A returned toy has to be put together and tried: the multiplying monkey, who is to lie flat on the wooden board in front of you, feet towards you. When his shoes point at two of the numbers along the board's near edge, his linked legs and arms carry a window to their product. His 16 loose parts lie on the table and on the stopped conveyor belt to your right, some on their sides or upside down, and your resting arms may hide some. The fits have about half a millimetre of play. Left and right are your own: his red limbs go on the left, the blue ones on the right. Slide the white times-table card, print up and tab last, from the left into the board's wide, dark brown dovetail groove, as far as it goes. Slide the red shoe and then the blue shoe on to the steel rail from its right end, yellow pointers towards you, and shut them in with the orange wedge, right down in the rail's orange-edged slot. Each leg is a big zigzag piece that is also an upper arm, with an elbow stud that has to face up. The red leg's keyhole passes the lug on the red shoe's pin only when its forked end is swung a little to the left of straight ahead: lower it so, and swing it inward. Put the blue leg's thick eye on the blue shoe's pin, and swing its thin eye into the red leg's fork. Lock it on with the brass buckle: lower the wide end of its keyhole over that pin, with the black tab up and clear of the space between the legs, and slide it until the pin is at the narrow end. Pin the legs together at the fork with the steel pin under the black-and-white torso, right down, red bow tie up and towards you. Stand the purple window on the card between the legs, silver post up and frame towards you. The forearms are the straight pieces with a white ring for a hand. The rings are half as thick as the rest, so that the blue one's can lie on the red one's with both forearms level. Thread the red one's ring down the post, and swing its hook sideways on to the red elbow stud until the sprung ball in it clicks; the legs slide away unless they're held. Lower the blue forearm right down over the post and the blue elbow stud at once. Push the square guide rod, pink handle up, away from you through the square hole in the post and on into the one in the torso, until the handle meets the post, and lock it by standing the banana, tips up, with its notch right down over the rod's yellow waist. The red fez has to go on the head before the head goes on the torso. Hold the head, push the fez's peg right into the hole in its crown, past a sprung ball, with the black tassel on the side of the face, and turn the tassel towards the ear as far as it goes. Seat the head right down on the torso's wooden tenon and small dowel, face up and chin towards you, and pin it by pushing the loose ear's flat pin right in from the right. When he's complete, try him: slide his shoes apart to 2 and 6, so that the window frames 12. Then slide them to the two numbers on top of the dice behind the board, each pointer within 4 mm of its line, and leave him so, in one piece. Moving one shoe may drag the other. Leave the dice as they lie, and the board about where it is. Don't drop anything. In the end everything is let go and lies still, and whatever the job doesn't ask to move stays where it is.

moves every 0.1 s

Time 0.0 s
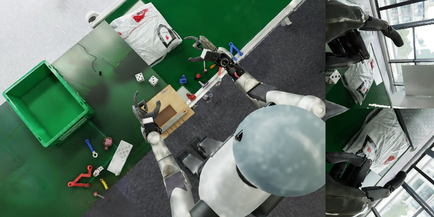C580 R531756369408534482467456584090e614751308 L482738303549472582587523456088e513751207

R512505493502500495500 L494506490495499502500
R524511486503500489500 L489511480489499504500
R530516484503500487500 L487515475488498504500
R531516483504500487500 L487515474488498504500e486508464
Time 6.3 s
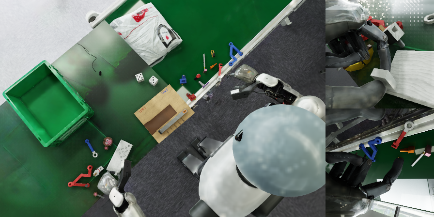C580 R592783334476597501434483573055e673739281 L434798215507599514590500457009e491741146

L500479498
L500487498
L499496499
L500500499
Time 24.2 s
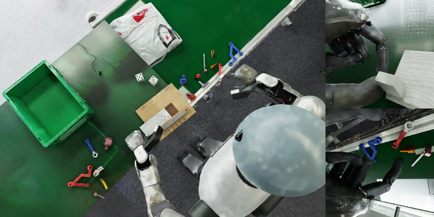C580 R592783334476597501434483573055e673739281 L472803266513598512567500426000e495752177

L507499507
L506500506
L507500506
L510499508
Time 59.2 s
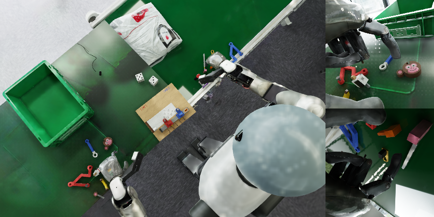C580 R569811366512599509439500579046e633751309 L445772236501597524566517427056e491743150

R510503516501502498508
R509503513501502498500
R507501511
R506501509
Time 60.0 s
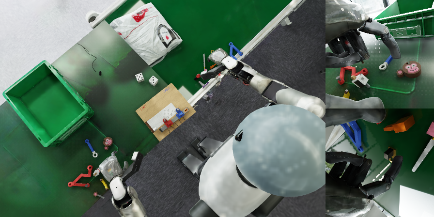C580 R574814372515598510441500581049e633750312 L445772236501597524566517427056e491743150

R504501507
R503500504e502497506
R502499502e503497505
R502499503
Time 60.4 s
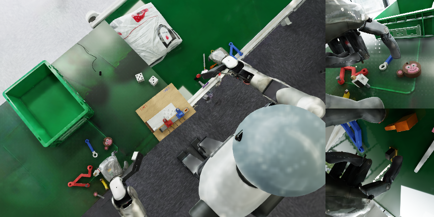C580 R574814373515598510442500581049e633749313 L445772236501597524566517427056e491743150

R501499502
hold
hold
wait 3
R499506499500499499487
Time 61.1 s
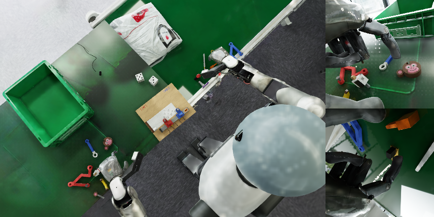C580 R575814374515598511442500581048e633749314 L445772236501597524566517427056e491743150

R498511498500498498487
R496515497501497498482
R495516497501497499487
R497515498500498499492
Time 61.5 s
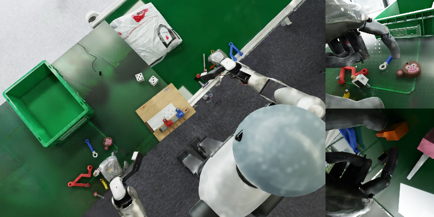C580 R574820373517598512439501579026e630749314 L445772236501597524566517427056e491743150

R498513500
R498509500
R497505499
R497502499500499501489
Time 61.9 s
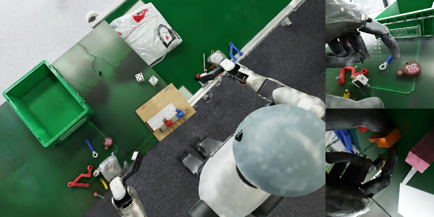C580 R574823373517598513439501579020e627749315 L445772236501597524566517427056e491743150

R498502499500499500489
R499501499500500500487
R499501499499500500490e501498504
R499500499499500500493e501498504
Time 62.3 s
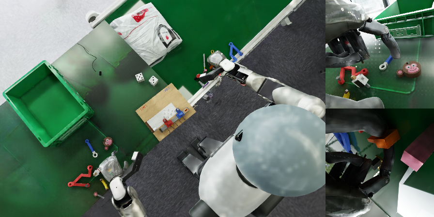C580 R574824373517598512439501579011e627749315 L445772236501597524566517427056e491743150

R501500501500500499493
R500500500500500500493
R499492499
R499483499
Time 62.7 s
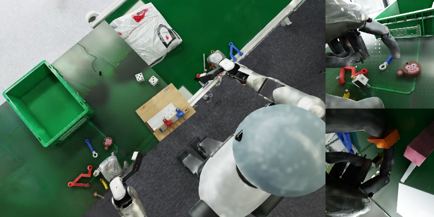C580 R573821373517598512438501579011e628749315 L445772236501597524566517427056e491743150

R502479501
R503480501
R502488500
R502497500
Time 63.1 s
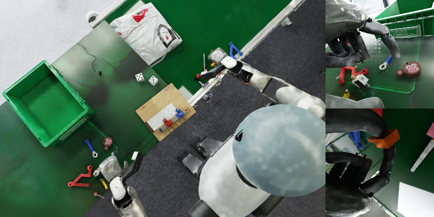C580 R574815373517598512438501579011e633748315 L445772236501597524566517427056e491743150

hold
hold
hold
R490484490500497500493
R479467479500493500493
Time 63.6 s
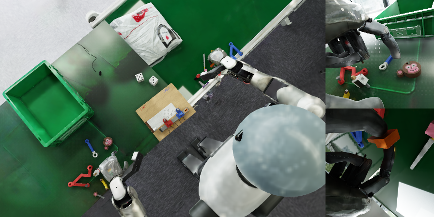C580 R571810370517598512436501577011e634748315 L445772236501597524566517427056e491743150

R471463472500490501493
R471469470500490500493
R471480472500490500493
R472488474500491501493
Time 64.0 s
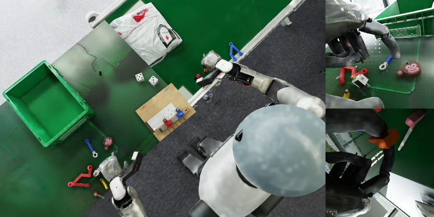C580 R560800359516598515426501568011e634749314 L445772236501597524566517427056e491743150

R473490475500492501493
R472491475500491501493
R471491474500491501493
R472492474499491501493
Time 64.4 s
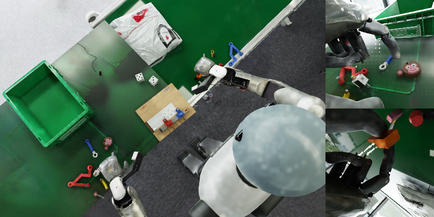C580 R550797349513598516419501558011e629750314 L445772236501597524566517427056e491743150

R471492474499491501493
R471492475500491501493
R471492475500491501493
R472493474500491501493
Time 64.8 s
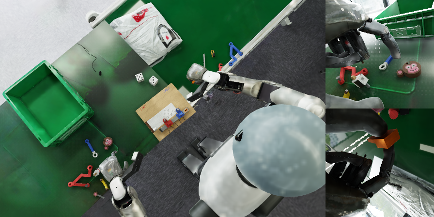C580 R539795339511598517412501547011e623750313 L445772236501597524566517427056e491743150

R471494474500492501493
R472495474499492501493
R471495474499491501493
R472495474500491500493e478495503
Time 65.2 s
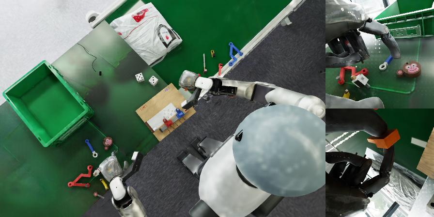C580 R529794328508598518407501537011e615750312 L445772236501597524566517427056e491743150

R472495474500491501493e477494504
R471495476500491501493
R471496475500491501493
R471495474500491501493
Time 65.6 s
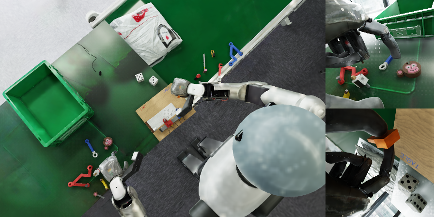C580 R518793318506598519403501525011e605748312 L445772236501597524566517427056e491743150

R471497474500491501493
R471498474500491501493
R472499473500491501493
R473502476500492501493
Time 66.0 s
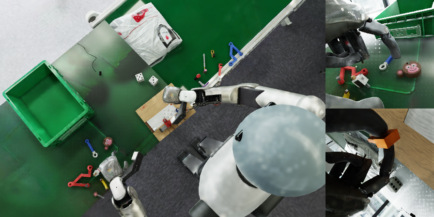C580 R508794308503598519401501513011e596745309 L445772236501597524566517427056e491743150

R477505479500493500493e476489496
R482505483500494500493e479489498
R485502489501496501493
R488502490500497501493
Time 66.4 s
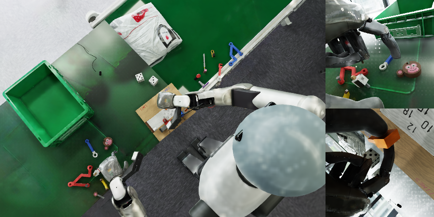C580 R501796302502598519400500506011e588742307 L445772236501597524566517427056e491743150

R491501492
R495503495500498500493
R497505497
R498506498
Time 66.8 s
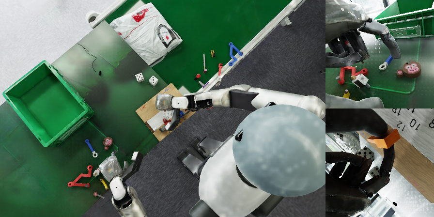C580 R500798301501598519400500504011e586741305 L445772236501597524566517427056e491743150

R498505498
R498505498
R498506498
R499504498e496496502
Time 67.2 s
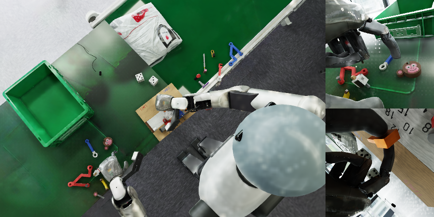C580 R500801300501598518400500504011e585741304 L445772236501597524566517427056e491743150

R499501498e497496503
R499499503
R499500502
hold
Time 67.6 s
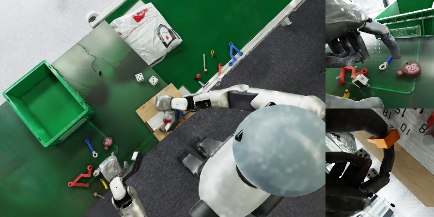C580 R499801300501598519400500504011e584740305 L445772236501597524566517427056e491743150

hold
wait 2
R499501499
R500504499
R500504500500500500514
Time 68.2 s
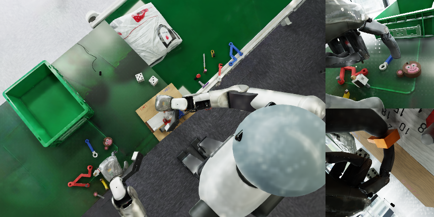C580 R499802300501598519400500504011e584740305 L445772236501597524566517427056e491743150

R500502500500500500507
hold
hold
hold
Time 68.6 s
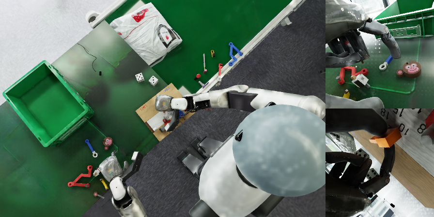C580 R499802300501598519400500504013e584740304 L445772236501597524566517427056e491743150

hold
R501500499500500500514
R501500499500500500514
R501501500500500499508
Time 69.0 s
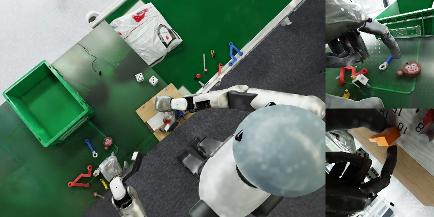C580 R499802300501598519400500504022e584740304 L445772236501597524566517427056e491743150

R501501502
hold
hold
hold
R500485498
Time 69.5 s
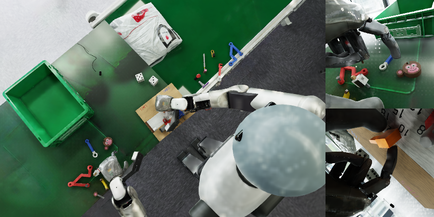C580 R499801300502598519400501504022e584740305 L445772236501597524566517427056e491743150

R500471497
R499473499506501501500
R499482500511501500500
R500493496514500500512
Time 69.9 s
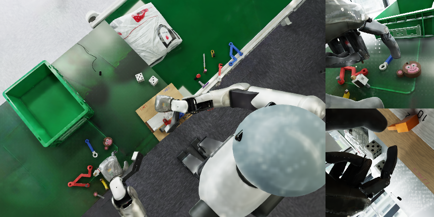C580 R499792299502595530400501505025e585740306 L445772236501597524566517427056e491743150

R498499495516500500512
R499503492516500499523
R499503492516500499519
R500503494509500499510
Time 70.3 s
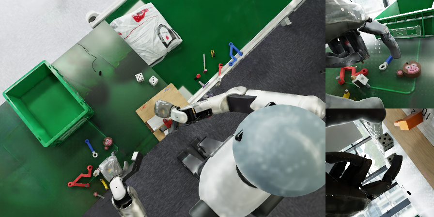C580 R499793298503586550400500505048e582740302 L445772236501597524566517427056e491743150

R500501496
hold
hold
R500506501499498500487
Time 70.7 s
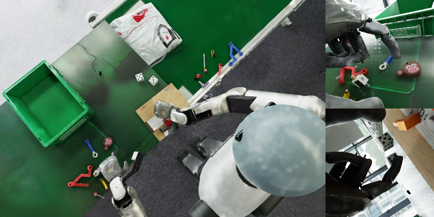C580 R499793297503586551400501505048e582740301 L445772236501597524566517427056e491743150

R500512502499497500487
R501516506500497499482
R500517507501497499487
R500514507501498500492
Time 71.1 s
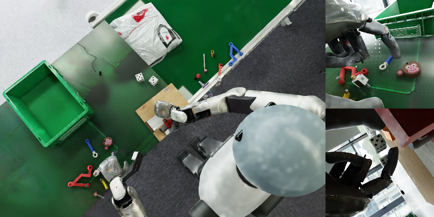C580 R499800299501586551400501500026e582740301 L445772236501597524566517427056e491743150

R500512505
R500509503
R500506500
R500503498499499500489
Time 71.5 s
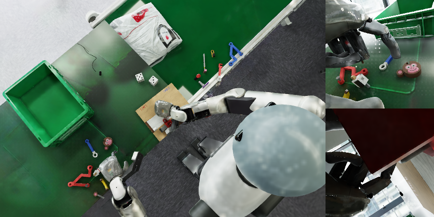C580 R499803300501586551400501500020e581740300 L445772236501597524566517427056e491743150

R500502499499499500489
R500501499500500500486
R501501500500500499490
R501501500500500499493
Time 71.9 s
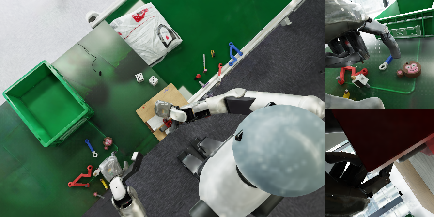C580 R498803300500586551400501500011e581740300 L445772236501597524566517427056e491743150

R501501500500500500493
R501501500500500500493
R501492500
R500484500
R499479502
